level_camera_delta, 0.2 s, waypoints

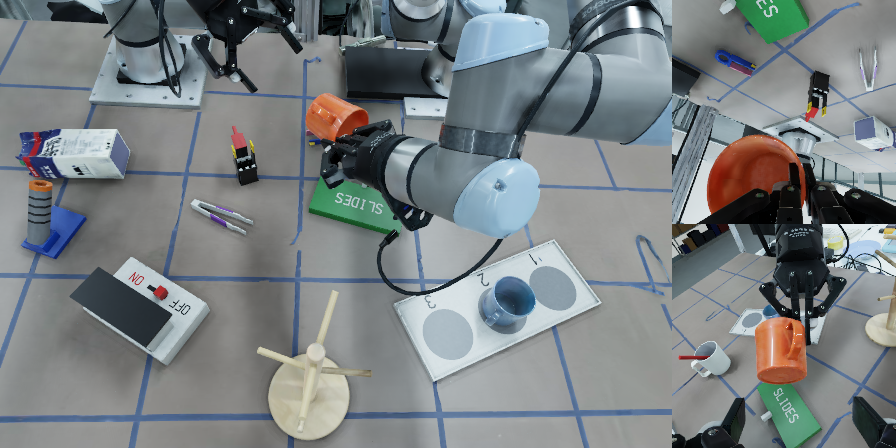R -49 445 517, 67 62 -42, -68 27 -69, 88. L 33 497 431, -49 56 67, -73 16 -67, 6. Camera 772, 7 86 51, 100 -8 0

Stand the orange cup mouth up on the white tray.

R500500500 L607514459477487461494
